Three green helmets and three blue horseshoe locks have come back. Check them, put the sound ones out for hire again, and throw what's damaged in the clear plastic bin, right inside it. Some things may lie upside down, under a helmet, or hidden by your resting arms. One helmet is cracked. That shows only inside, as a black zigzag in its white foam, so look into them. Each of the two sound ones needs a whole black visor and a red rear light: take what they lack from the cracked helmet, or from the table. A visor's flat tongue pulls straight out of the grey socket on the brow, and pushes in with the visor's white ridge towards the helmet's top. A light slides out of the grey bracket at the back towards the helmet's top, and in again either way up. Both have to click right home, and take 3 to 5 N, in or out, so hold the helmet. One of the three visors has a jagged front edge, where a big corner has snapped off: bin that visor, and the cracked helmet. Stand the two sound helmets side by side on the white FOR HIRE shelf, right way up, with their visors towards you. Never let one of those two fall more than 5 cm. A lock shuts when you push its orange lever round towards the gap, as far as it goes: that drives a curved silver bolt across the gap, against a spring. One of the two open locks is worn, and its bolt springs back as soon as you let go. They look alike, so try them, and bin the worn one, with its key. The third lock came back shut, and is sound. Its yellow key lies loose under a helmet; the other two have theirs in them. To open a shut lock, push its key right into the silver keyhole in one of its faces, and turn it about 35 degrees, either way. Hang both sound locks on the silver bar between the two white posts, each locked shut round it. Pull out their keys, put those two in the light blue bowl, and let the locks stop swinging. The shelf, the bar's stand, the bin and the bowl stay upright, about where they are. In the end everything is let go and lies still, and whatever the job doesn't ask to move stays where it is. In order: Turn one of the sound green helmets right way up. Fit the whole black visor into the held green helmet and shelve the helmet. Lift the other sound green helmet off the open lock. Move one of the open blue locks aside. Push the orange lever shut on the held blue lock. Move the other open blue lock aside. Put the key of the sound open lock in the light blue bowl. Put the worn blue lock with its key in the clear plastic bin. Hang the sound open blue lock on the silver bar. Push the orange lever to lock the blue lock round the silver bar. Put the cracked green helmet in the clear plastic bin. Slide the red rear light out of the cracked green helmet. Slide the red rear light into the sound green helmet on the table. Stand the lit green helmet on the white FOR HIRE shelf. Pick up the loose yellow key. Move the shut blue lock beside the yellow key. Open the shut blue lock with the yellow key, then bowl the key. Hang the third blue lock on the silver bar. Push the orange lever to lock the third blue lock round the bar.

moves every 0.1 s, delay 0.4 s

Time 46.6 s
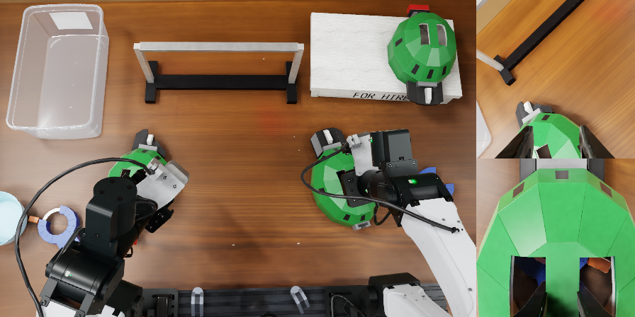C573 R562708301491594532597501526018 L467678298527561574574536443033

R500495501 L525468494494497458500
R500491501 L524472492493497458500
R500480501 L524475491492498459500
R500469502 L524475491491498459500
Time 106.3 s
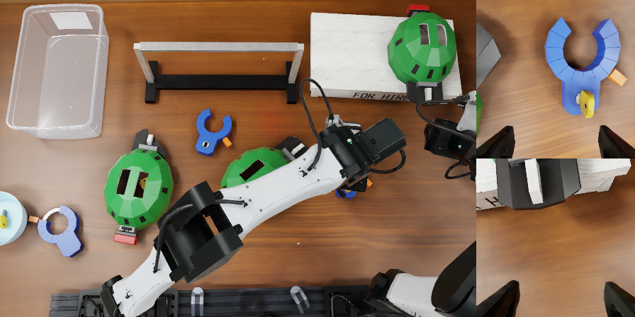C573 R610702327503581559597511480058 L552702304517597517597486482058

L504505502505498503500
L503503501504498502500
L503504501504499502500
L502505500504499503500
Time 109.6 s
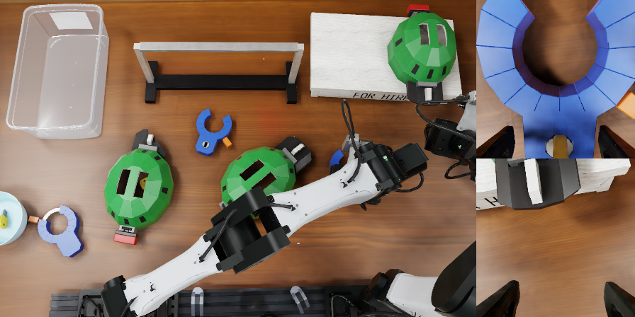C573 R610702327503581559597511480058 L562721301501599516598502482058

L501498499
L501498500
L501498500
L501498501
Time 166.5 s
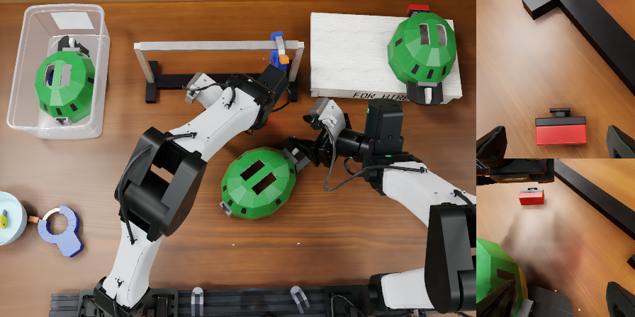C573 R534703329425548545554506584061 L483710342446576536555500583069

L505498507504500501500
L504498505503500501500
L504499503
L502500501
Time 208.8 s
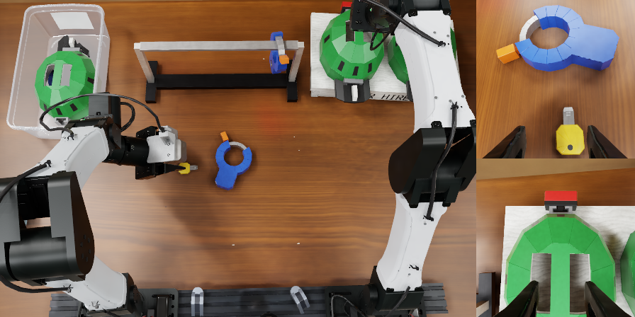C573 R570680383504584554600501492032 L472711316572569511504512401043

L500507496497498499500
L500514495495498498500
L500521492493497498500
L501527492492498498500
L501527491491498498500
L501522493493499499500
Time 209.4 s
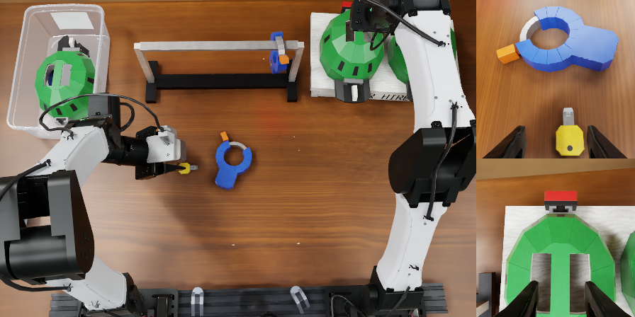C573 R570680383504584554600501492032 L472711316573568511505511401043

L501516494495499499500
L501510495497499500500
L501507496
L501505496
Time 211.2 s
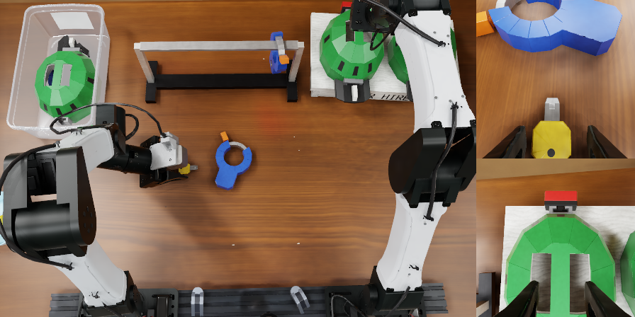C573 R570680383504584554600501492032 L472721314574567506508500400043

R460515448497510500500 L500500500500500500475
R459516446498512500500
R460519446499514499500
R461521447500515499500
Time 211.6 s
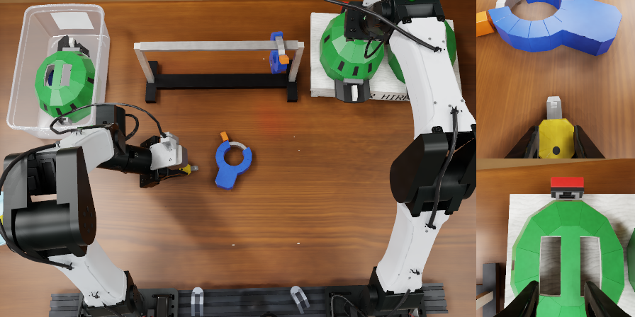C573 R567681379504585553600500492032 L472721314574567506508500400025

R461522449502516498526 L500496501501500500490
R462522450504516498526 L500491502502500500490
R462522451507516498512 L498482506505499499490
R462522452509516498500 L495473511507498499490
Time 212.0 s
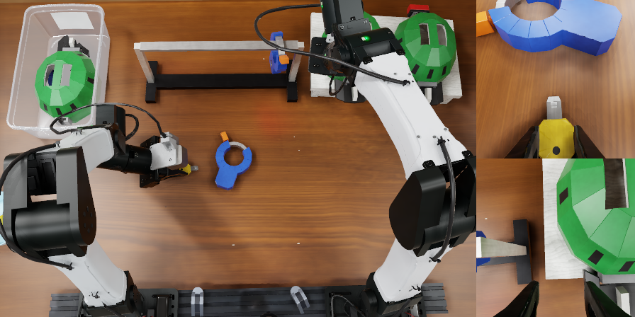C573 R548685359508586550599498487032 L472721314574567506508500400025

R462521453511516498500 L493470515508497498490
R463521455513515499500 L492471518507496497490
R463520456516514501500 L494476517506497497490
R463521457518513502500 L496479515506498497490
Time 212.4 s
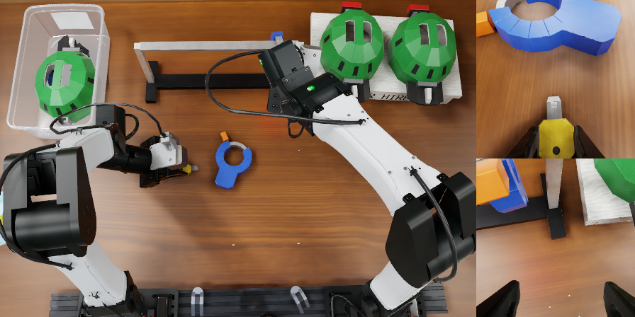C573 R530692341514584552598496480058 L472721314574567506508500400025

R464524457518512503500 L498482513506499498490
R464529457519511503500 L499483512506499498490
R472535464516510501500 L498483511506499499490
R479536471515509500500 L498483511506499499490
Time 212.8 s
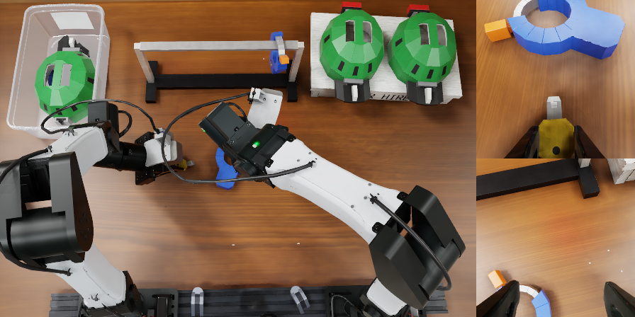C573 R512697325517577561597499475058 L470717315575566509511502401025

R493531486511508499500 L498485510505499499490
R500525495508507499500 L499490507503500499490
R505517501506505498500 L500496502
R506514502504504497500
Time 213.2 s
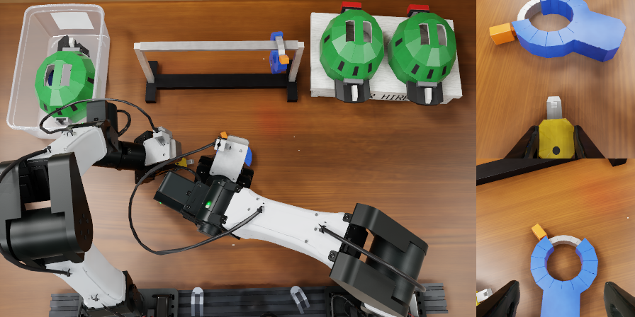C573 R497703309516567572596507473058 L470716316575565511511503401025

R506513500502502497500
R506512500502502497500
R506512500502502496500
R506512499501502496500
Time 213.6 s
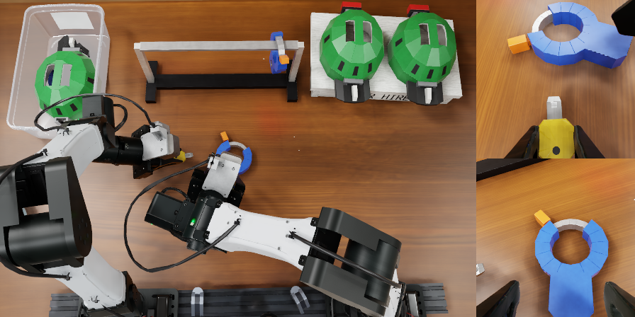C573 R494708307518563576594510469058 L469713319576564513512506401025

R506511499501501496500
R504507499
R504504499
R502502500
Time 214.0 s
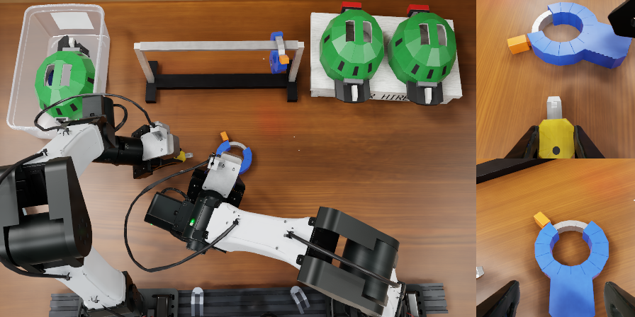C573 R494709307519562576594510468058 L469713318576564513512506401025

hold
hold
hold
R499502500
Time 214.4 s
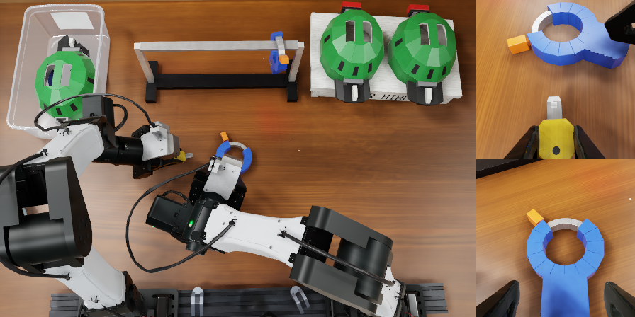C573 R495711307521560577594508467058 L469713318576564513512506401025

R499504499
R497506499498500500500
R496508499
R495507499
R494505499498500501500
R494501499
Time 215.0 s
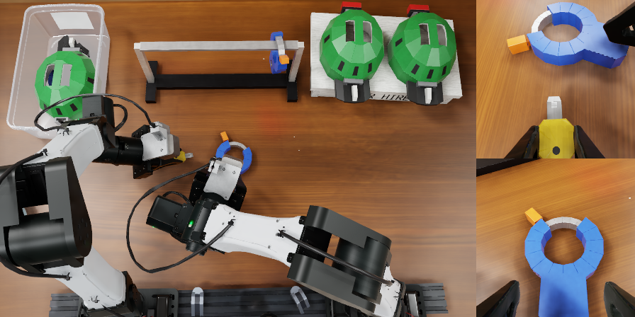C573 R496712307522560577594507467058 L469713318576564513512506401025

R494499500498500503500
R494501500498500502500
R494505500
R495514499497500500500
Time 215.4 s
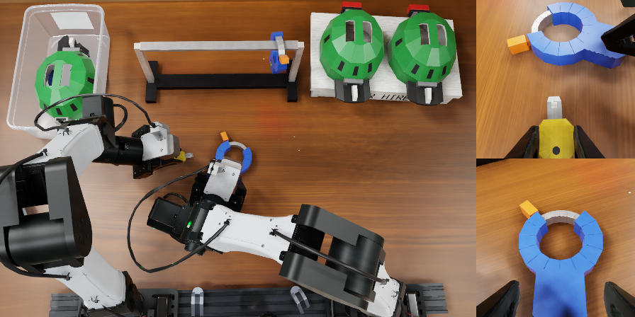C573 R496714307523560576594505467058 L469713318576564513512506401025

R496520499497500498500
R496519499497500498500
R495514500
R493505501
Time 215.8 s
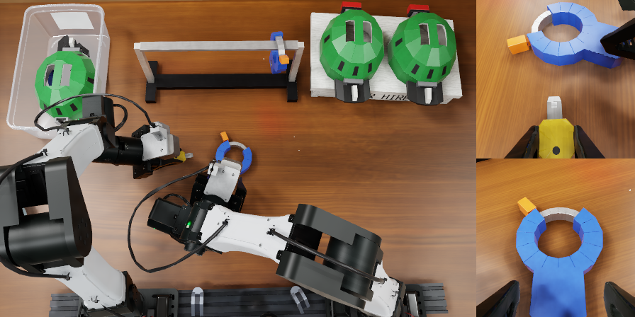C573 R496716307524561576594504467058 L469713318576564513512506401025

R493500500498500502500
R494499500
R494499500
R493498501498500503500
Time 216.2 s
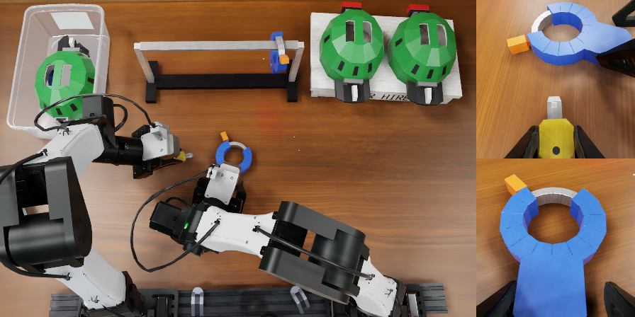C573 R497722306527561575594499467058 L469713318576564513512506401025

R493498500498500503500
R494498500
R496498501
R498499500
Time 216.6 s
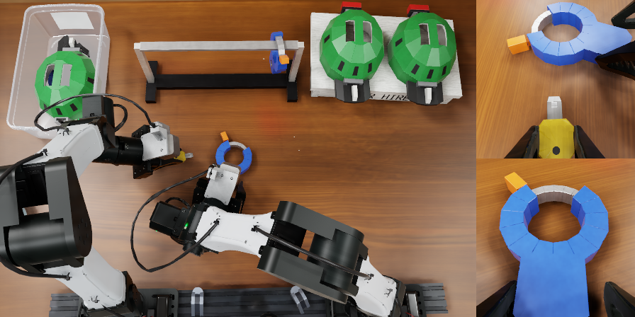C573 R497723306527561575594499467058 L469713318576564513512506401025

hold
hold
hold
hold
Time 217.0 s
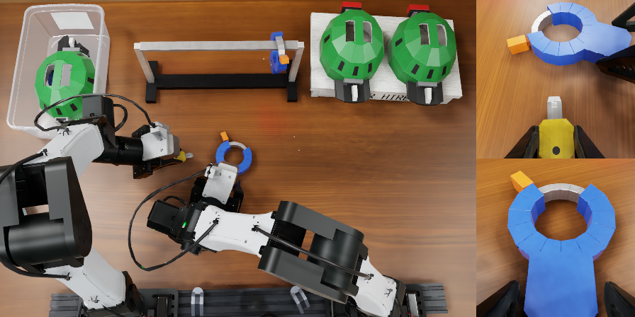C573 R495723306526562574594500467058 L469713318576564513512506401025

R500498501501500500460
R500498501501500500460
R500498501501500500460
R500498501501500500460
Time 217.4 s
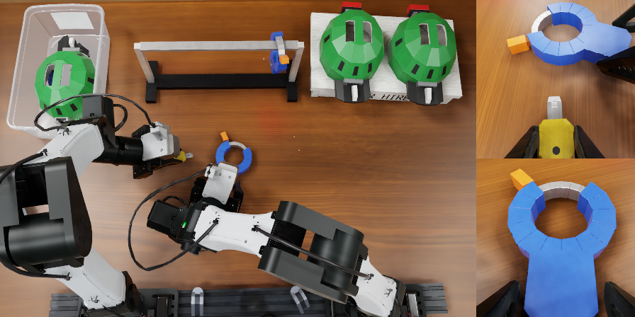C573 R495723306526563573594500467058 L469713318576564513512506401025

R500499501501500500460
hold
hold
hold
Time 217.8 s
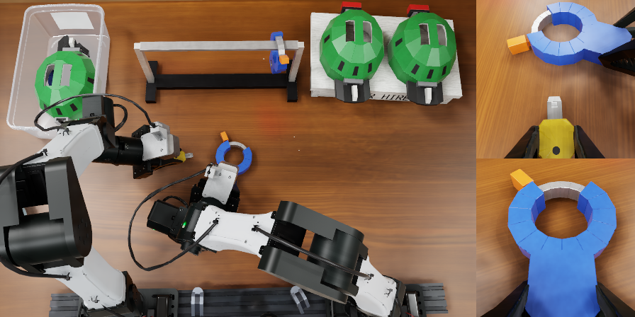C573 R495723306526563573594500467042 L469713318576564513512506401025

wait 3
R499494501501500501490
R499489501501500502490
R500475499501500508490 L504494495499498499490
R502461498500499514490 L508488491498497499490
R511445491497497524490 L519474477494494496490
R518440484494495530490 L528465466490491493490
R527441478490493533490 L537457457487490489490
R529445476487491534490 L540453454484489486490
R528449473486489535490 L541453453480490483490
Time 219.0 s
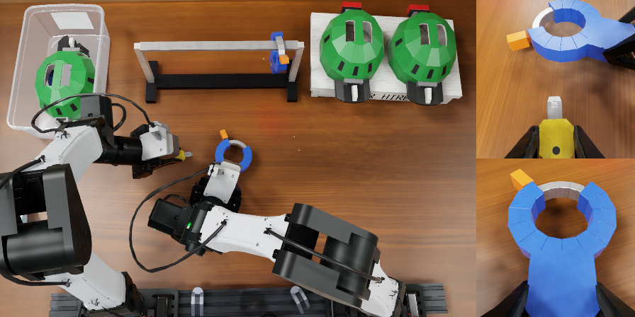C573 R495716305519564574594510467042 L470710318575564516514508401025

R524450471485487536490 L541453452477491482490
R522451468485486537490 L540454451474493481490
R521452466485485537490 L540455451472494481490
R518454464485484536490 L539456453470496481490
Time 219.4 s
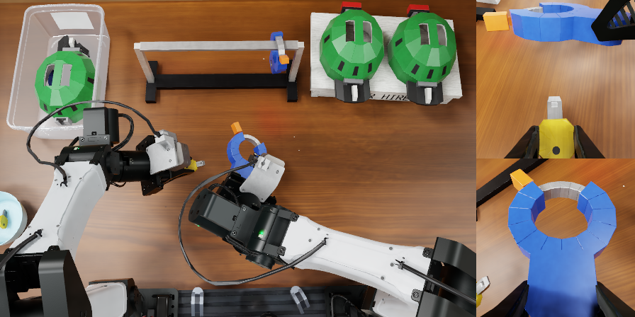C573 R504693300490570571584544469042 L479693306578559520523503403025

R515455464486483536490 L539458454469497482490
R506467467488483529490 L538466467471498486490
R498475470490483523490 L537476477473498490490
R491487476492485515490 L529491492477497496490
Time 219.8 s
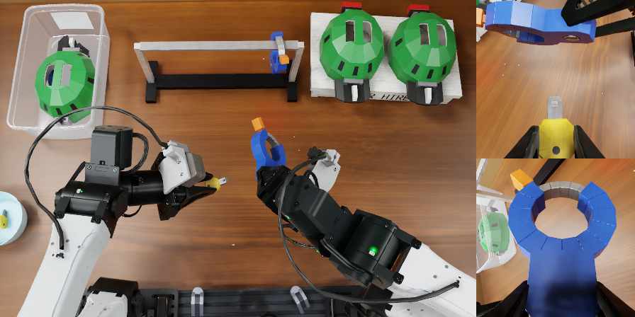C573 R516673294457565563561572467042 L491675292587547517527485405025

R489492482494488509490 L522499502483496500490
R490494486497491506490 L513503506489496501490
R493495490498493505490 L508503507493497501490
R494494492499494504490 L505501505496498501490
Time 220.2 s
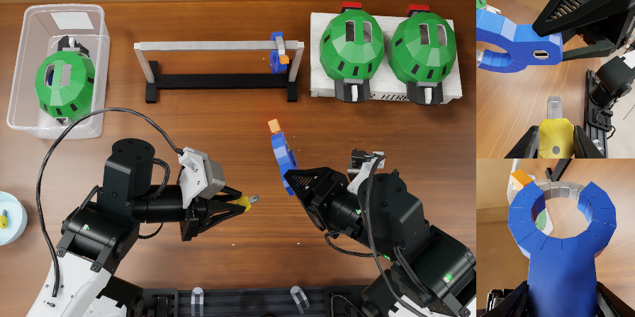C573 R523661288437554556541584465042 L503662281594534508521465409025

R495495493499495504490 L505501504
R495495494500496503490 L505500504
R497496496500497502490 L505500503
R498498498 L504498503
